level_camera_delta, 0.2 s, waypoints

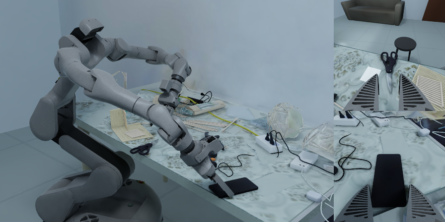R 209 771 1288, 56 79 24, 39 0 -92, 100. L -45 704 1745, -37 68 -63, -86 1 51, 55. Camera 792, 0 34 94, 100 0 0

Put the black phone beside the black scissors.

R501503503501501500491 L500500500500500500501
